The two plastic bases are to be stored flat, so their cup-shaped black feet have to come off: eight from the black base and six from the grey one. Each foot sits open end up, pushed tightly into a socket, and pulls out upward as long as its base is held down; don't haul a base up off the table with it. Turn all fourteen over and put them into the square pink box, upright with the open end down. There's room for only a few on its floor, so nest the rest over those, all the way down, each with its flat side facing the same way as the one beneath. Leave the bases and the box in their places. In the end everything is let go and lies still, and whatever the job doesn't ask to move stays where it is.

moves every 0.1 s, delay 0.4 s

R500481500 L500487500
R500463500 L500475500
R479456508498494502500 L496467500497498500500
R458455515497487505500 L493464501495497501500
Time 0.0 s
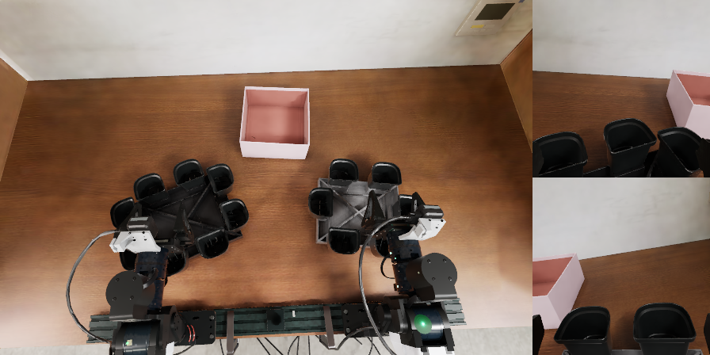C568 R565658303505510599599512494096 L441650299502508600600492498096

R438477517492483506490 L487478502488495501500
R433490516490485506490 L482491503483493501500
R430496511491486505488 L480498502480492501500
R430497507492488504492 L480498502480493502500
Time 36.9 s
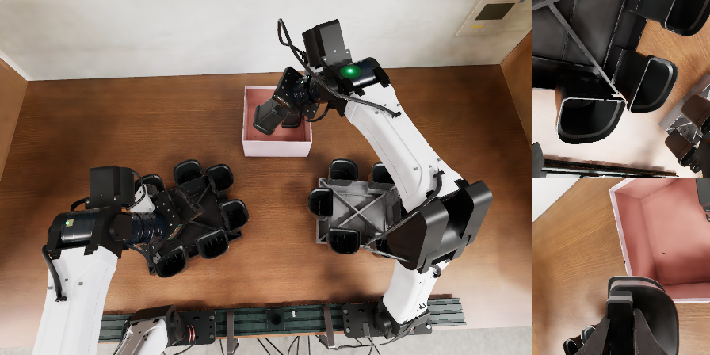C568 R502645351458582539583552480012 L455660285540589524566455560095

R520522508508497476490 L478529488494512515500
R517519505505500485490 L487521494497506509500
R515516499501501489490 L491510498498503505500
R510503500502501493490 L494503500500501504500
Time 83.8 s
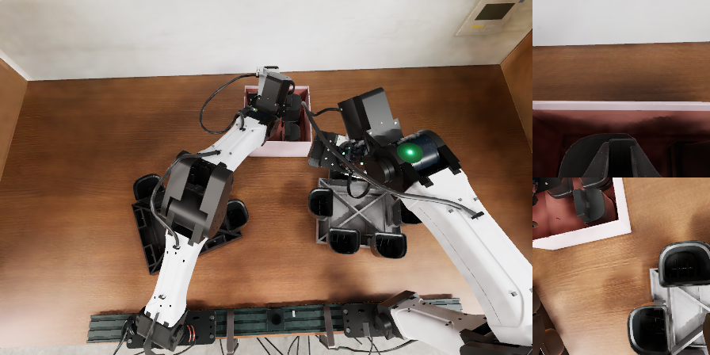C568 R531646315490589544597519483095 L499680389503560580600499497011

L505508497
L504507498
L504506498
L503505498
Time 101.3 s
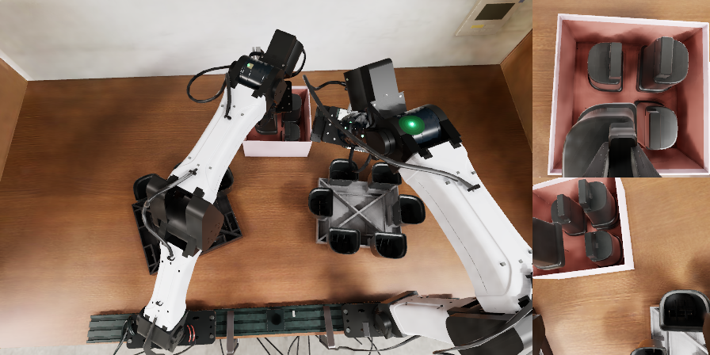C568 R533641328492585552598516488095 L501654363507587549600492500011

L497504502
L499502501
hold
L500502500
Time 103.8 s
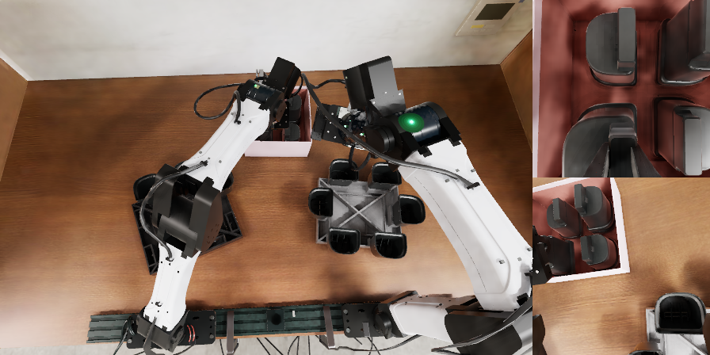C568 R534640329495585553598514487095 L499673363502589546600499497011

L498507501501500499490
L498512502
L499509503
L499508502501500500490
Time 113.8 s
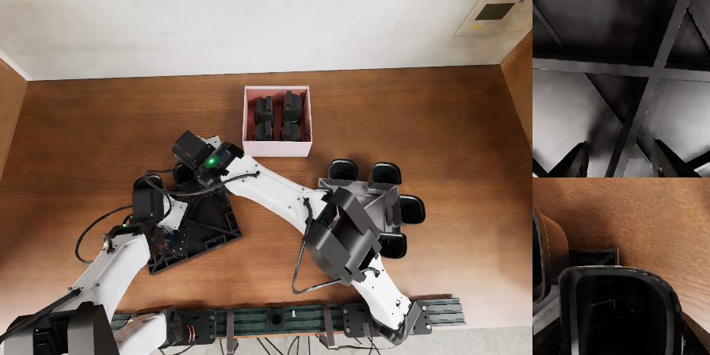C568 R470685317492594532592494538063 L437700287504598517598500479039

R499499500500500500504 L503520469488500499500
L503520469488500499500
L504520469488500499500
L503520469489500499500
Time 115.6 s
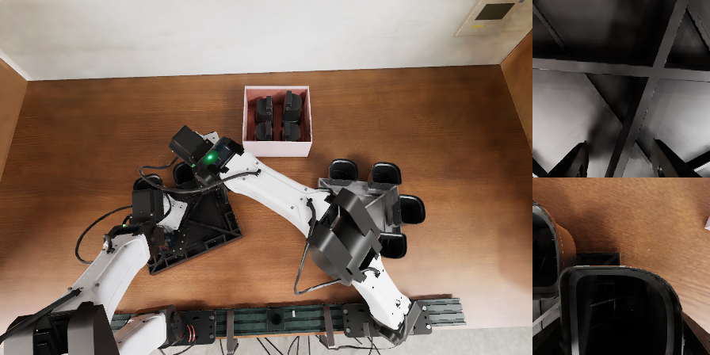C568 R468678318490594534592496538062 L437700287504598518598500479039

R551472509486527542500 L498466517508500502500
R551475499485525545500 L498446513506500502500
R543479491483521547500 L508443522512490495500
R536481487483517548500 L517450535518481489500
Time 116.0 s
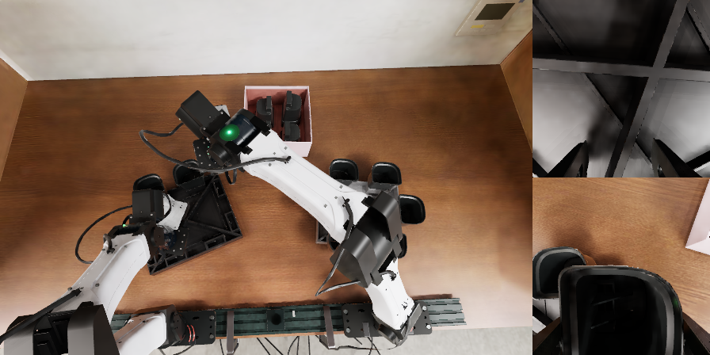C568 R471660324475590535595515527062 L437700287504598518598500479039

R527485486481512548500 L528458541520472479505
R521488485479508548500 L536461543520466470505
R515497486475502546500 L541459544519464463500
R513506487471497544500 L544456541517465457500
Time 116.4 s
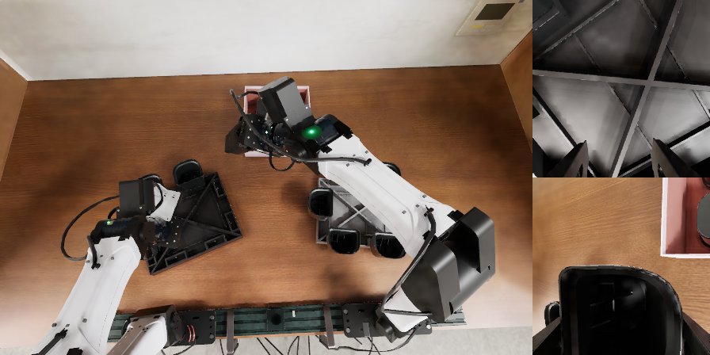C568 R485651331446573542580560500062 L437685293503596527598502483039

R512507480471491539500 L545457541513468453500
R512511474470486533500 L546460540509470449500
R503514470473486523500 L546459540505475446505
R494511472478487515500 L546461539502479443505
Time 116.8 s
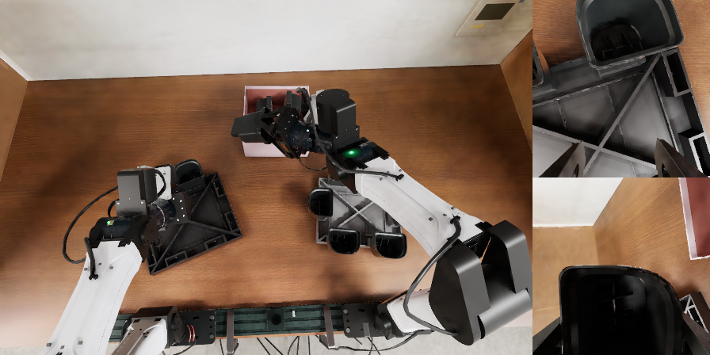C568 R492644334421542545540591486062 L447672307515584551597477510044

R493509478484491508500 L544461539499485442500
R496509484488495504500 L543461538497490441500
R497509487492497502500 L539470529493496445500
R498509489494498501500 L536478520490500450500
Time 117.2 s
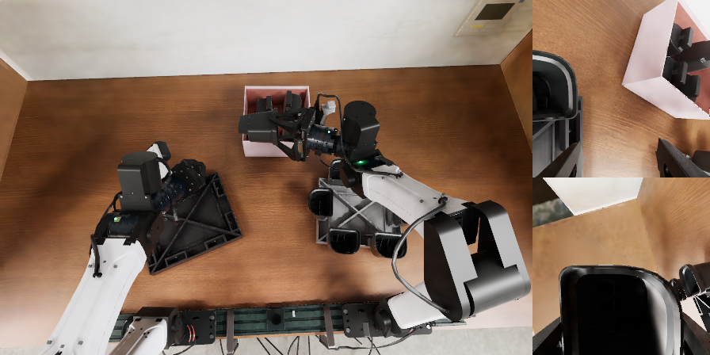C568 R496641332407518532509596473062 L459658323533561572569432526047

R498509490496498500500 L537494507488502465500
R498509491496498500500 L538506499488502479500
R498506493 L528507497492502489500
R499502496 L514507499495500495500
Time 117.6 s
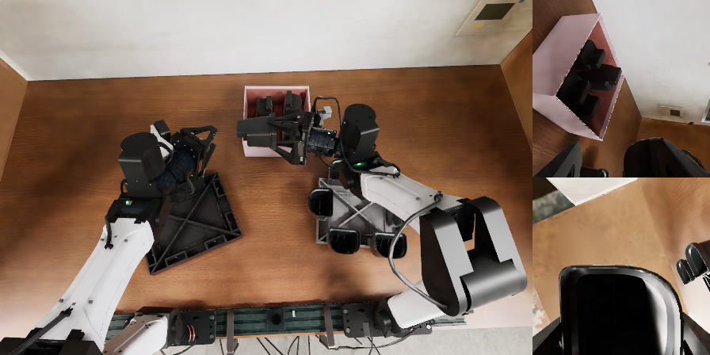C568 R496640329405516527505593465062 L470644337551533580520406526048

R500501498 L505507501496499497500
L504507501497499499500
L505508501
L505507501
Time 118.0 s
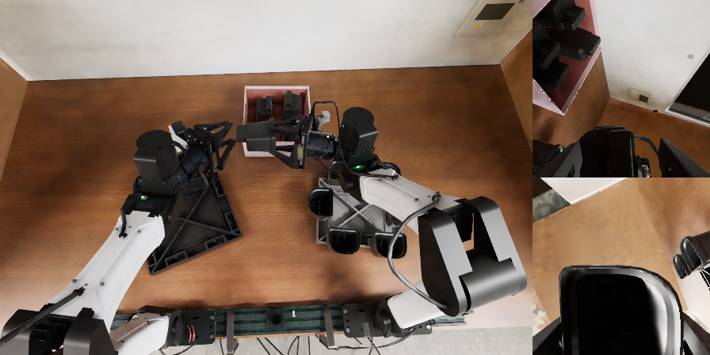C568 R495642327405516525506592462062 L480643337559527576500406533048

L503506501
L501503501
hold
hold
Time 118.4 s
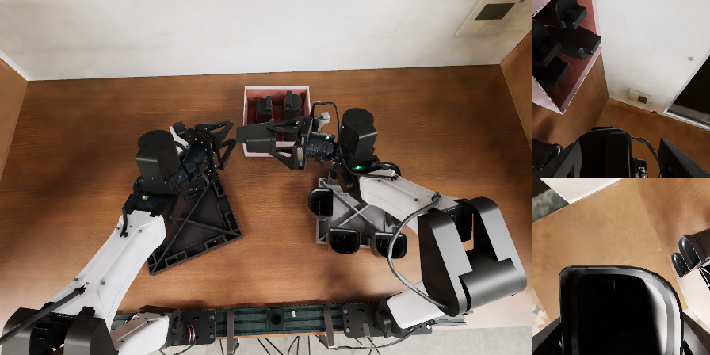C568 R495642327404516525506592461062 L480644337559527576498406535048

hold
hold
L505501501498503499500
L511501503495506499500
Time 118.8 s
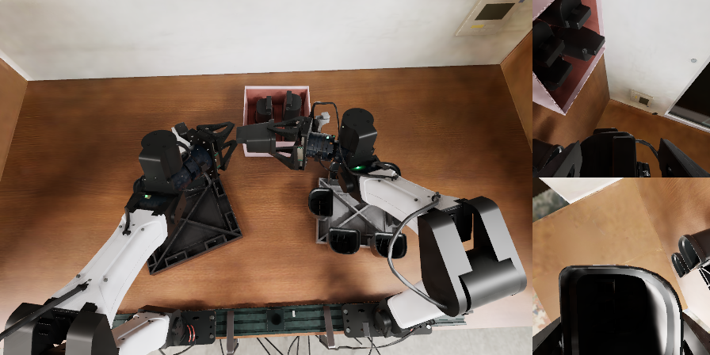C568 R495642327404516525506592461062 L481645337559528576498407536048

L513499504496505499484
L514492503500504499484
L510491501501503499491
L506492502
L502492503
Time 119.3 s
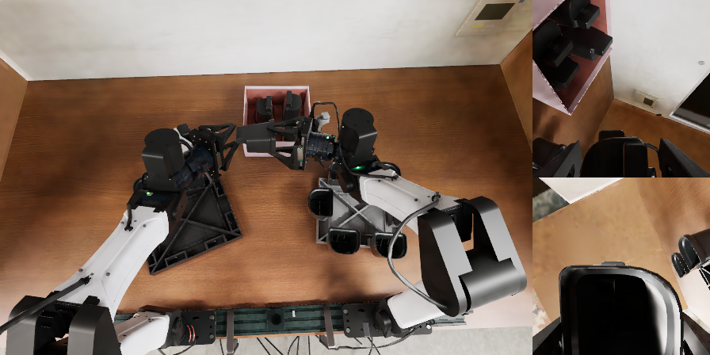C568 R495642327404516525506592461062 L482647338560531574499408540045

L502492502
L502493502
L502493502
L502495501
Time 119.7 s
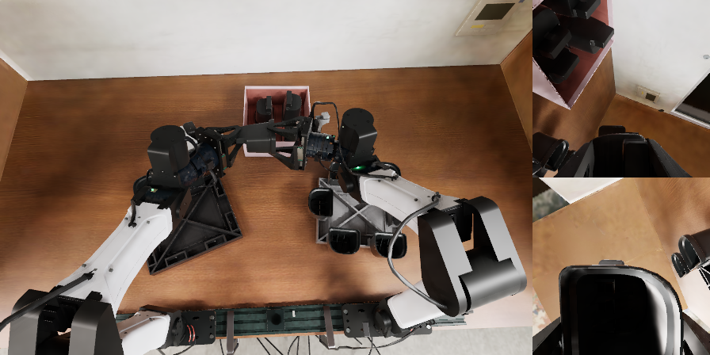C568 R495642327404516525506592461062 L484647338561532572499409541033

L501498500
hold
hold
L501499499500500499468
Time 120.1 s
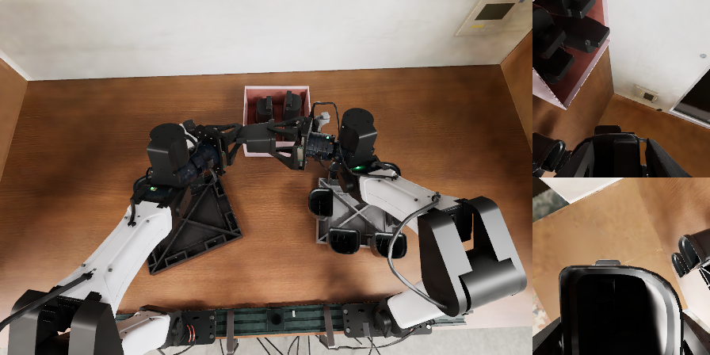C568 R495642327404516525506592461062 L485645339562531573499408540033

L500499500500500499467
L500500500501500500489
L500500500500500500490
L500500500500500500490
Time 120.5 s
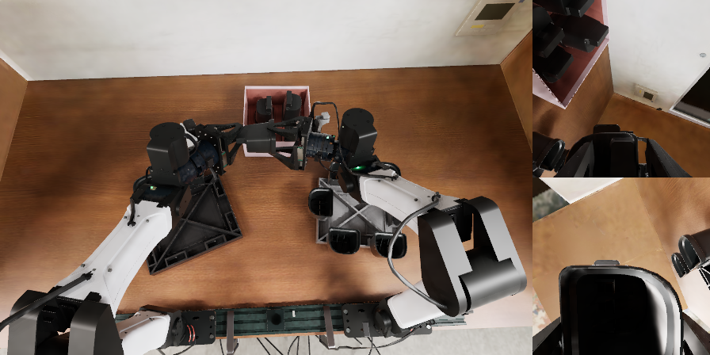C568 R495642327404516525506592461062 L485645339562531572499408540022

hold
R500499500501500500514
R500499500501500500514
R500500500501500500509
hold
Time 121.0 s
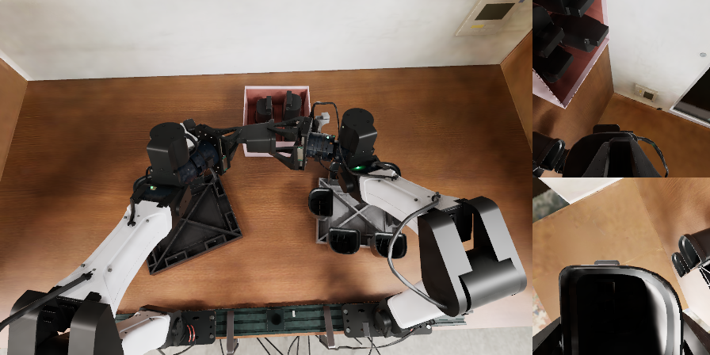C568 R495642327404516525506592461062 L485645339562531572499408540011

hold
hold
R512493499501504498519 L490500507502500504490
R525485499503507497519 L479500515503500508490
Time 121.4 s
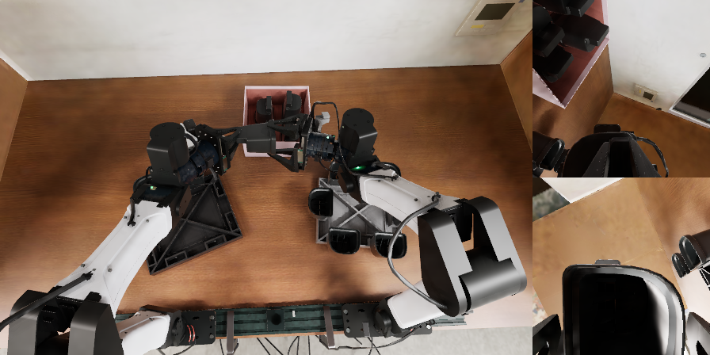C568 R495642327404516525506592462075 L485645338562531572499408540011

R521481501505514490496 L491497537508501524490
R513480506507521484489 L504492556513503539490
R510484509509525477488 L515490567518505551490
R512484513512526473488 L519491567521507558490
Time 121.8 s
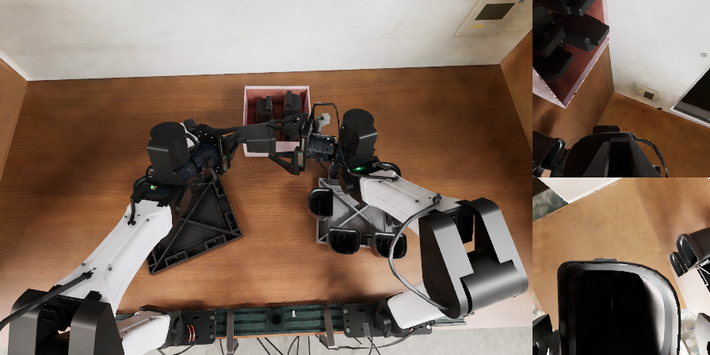C568 R496642326405518525507592460090 L485645339562532572500409540011

R521485519514526469488 L516496564520508561490
R527483523516525467488 L513499561519509563490
R533484523515522464488 L512503555517510564490
R536485522513520462488 L512505549515512564490
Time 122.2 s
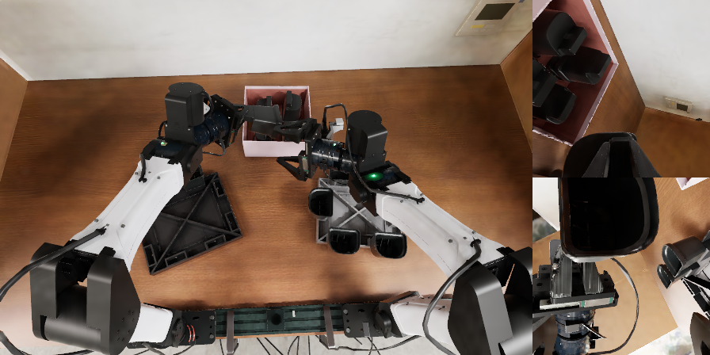C568 R499641323414535537517588456077 L489645355554547570533412534011

R538491521511517461488 L509507539512512561490
R537497519509514461488 L507507530511511558490
R534502515507511466492 L498511519508507543490
R530505513505508471500 L492516512506504530490
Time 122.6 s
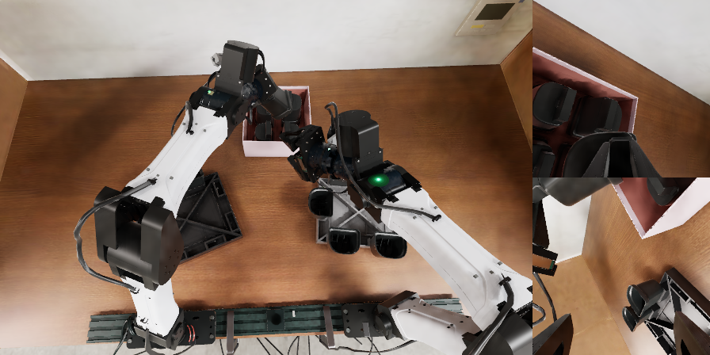C568 R504645324440560552540579454058 L500646373533561572580442513011

R521502511504506481500 L486512507504500519490
R512496512504505489500 L486506505503498512490
R506492511504504494500 L487508502501498509490
R503492509503503496500 L489510501499498507490
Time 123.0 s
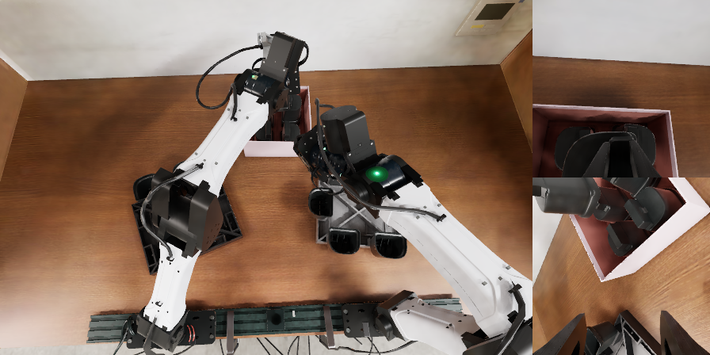C568 R513650325470576558562562452043 L507650381513565575599485496011

R502493508502502497500 L490510500499498506490
R501493508502502498500 L491510500499498505490
R501494506 L492510500499498504490
R501497504 L494506500499499503490
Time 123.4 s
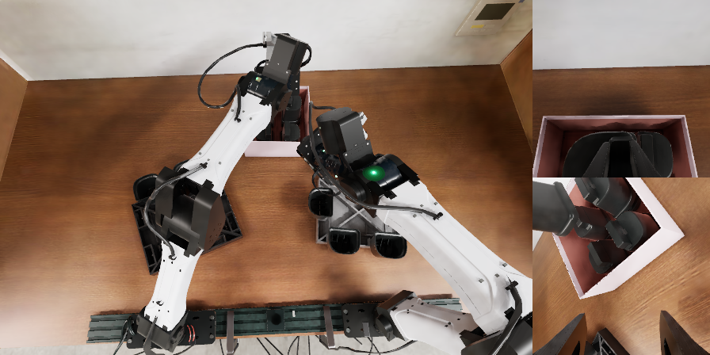C568 R517652326480577560567555451043 L506650383508563577600494494011

R501499502 L496502501
L498501501
hold
hold
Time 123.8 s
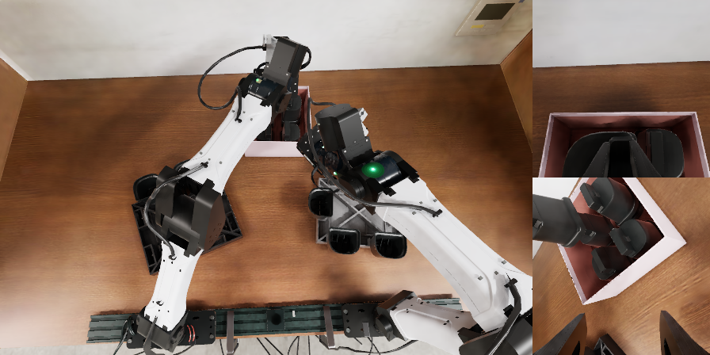C568 R518651328482577562568555451043 L505652383505564577600498495011

hold
L499499502
L498497504
L497493505
L496488507502500498490
L494483509503500497490
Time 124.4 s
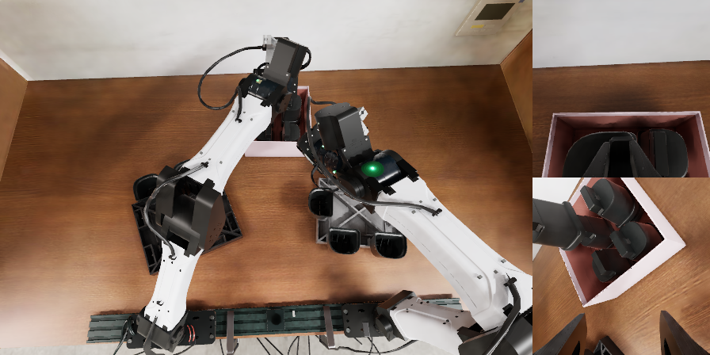C568 R518651328483577562568555451043 L504652383504564577600499496011

L493482510503500497490
L493482510503500497490
L494485509502501497490
L494489509
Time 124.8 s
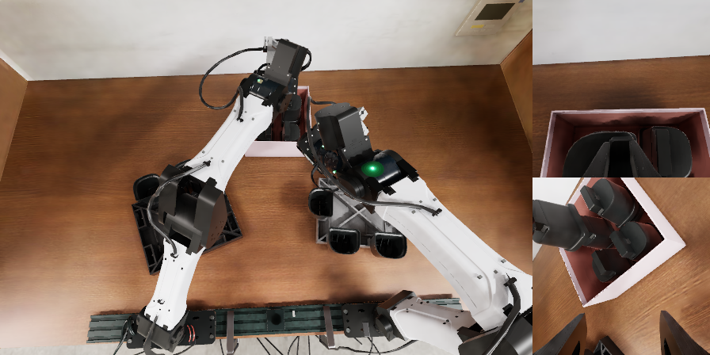C568 R518651328483577562568555451043 L504654383503565576600500495011

L494491509
L493492509500501499490
L493492509
L495490508
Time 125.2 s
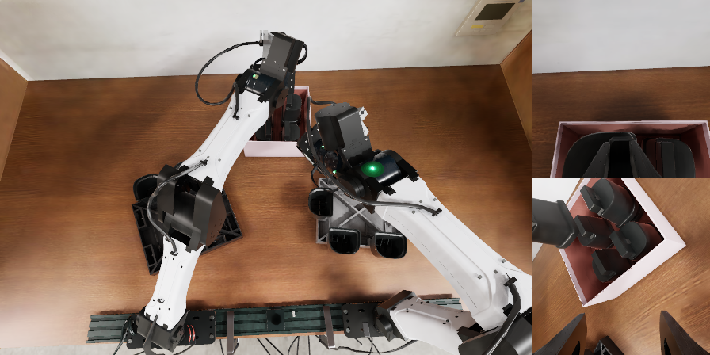C568 R518651328483577562568555451043 L502651385504563577600499496011

L496492504
L496494500500502498490
L497495499
L497497499
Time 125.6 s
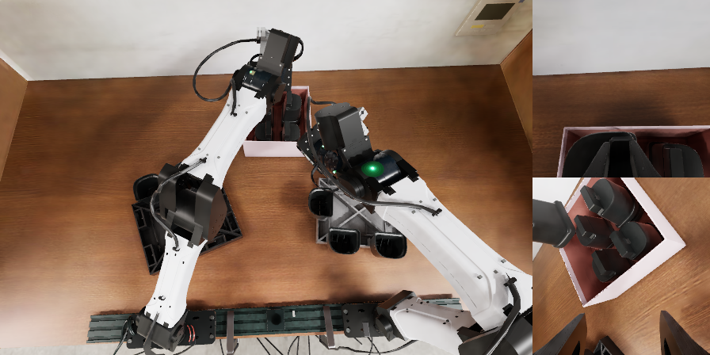C568 R518651328483577562568555451043 L500652388503564577600500496011

L498495500502501497490
L498495499503501497490
L497492498503500497490
L497485497504500496490
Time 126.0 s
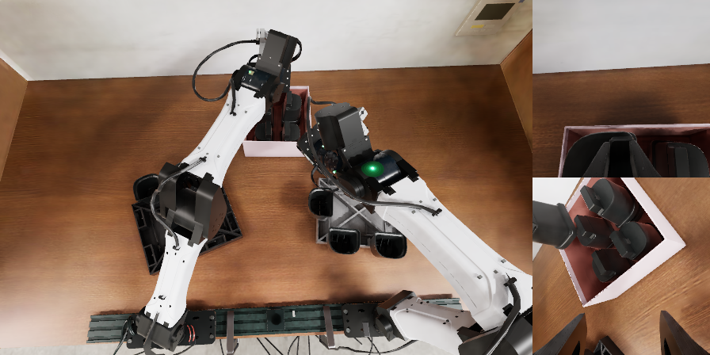C568 R518651328483577562568555451043 L500654388503565576600501495011

L498476499506500495490
L498474498506500495490
L498472499506500496490
L498472499505500496490
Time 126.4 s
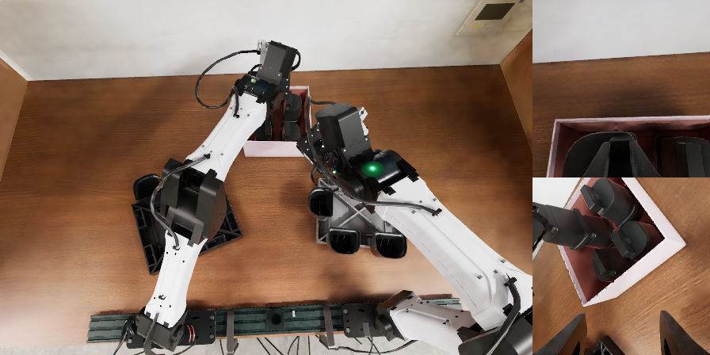C568 R518651328483577562568555451043 L500662388503567574600501495011

L498474499505500496490
L498475500505500496490
L498476500505501496490
L498475500505500496490
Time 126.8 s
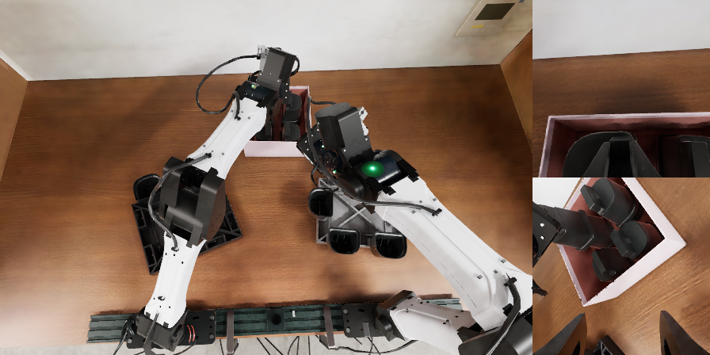C568 R518651328482577562568555451043 L500665387503566575600501495011

L498477500504500496490
L499476500504500496490
L499477501505500496490
L499480501504500496490
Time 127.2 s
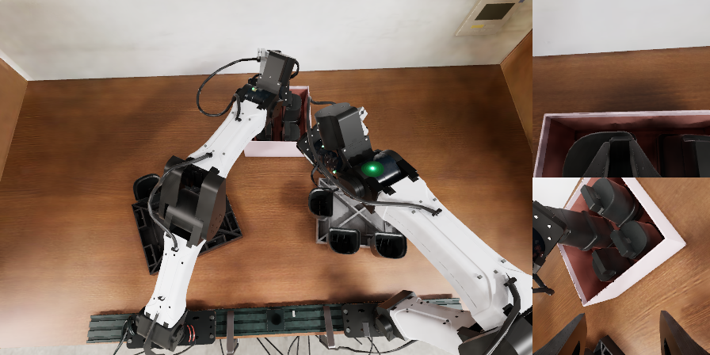C568 R518651328482577562568555451043 L500667387503566575600501495011

L499482500503501497490
L500482500503501497490
L500485500503500497490
L500487501503500497490
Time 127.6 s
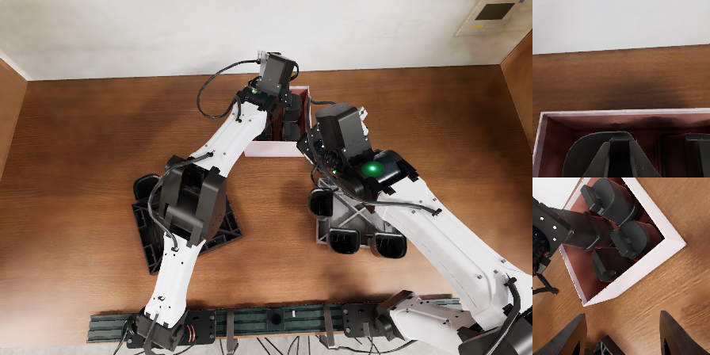C568 R518651328482577562568555451043 L500669387503566575600501495011

L500488501502500497490
L500491501502501497490
L500493501
L500496500501500498490
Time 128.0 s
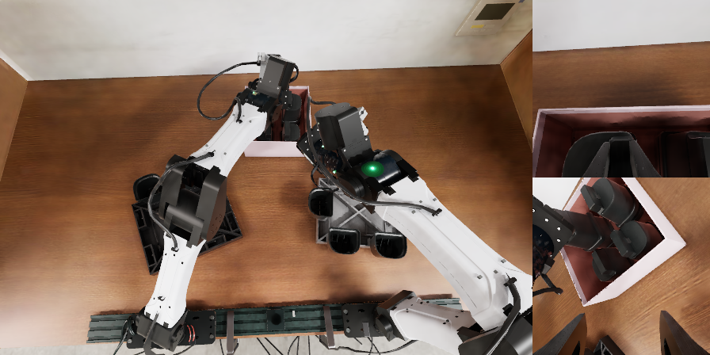C568 R518651328482577562568555451043 L500670387503566575600501495011

L500497500
L501498501
L501501500500500498490
L501505500
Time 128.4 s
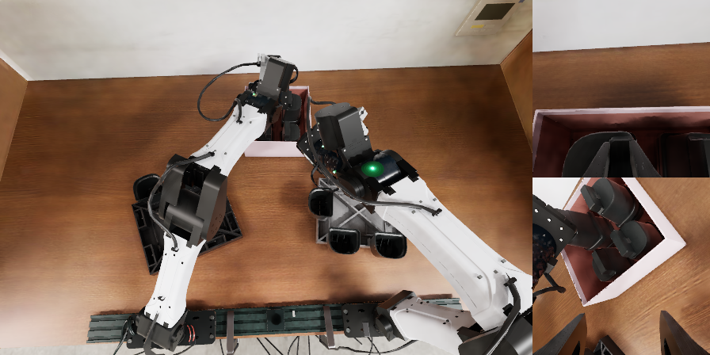C568 R518651328482577562568555451043 L500671387503566575600500495011

L501507500
L501510500499501499490
L501512499
L503512499
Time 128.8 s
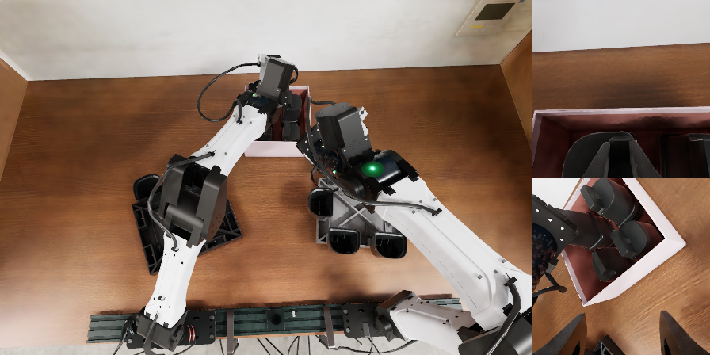C568 R518651328482577562568555451043 L500671388504565576600500495011

L504510499
L504510499
L504510499
L503510499
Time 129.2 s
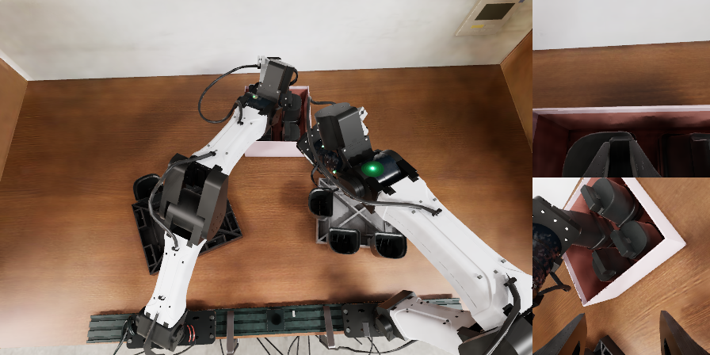C568 R518651328482577562568555451043 L500673388504565576600500495011

L502508499
L502505499
L502504499
L502504499
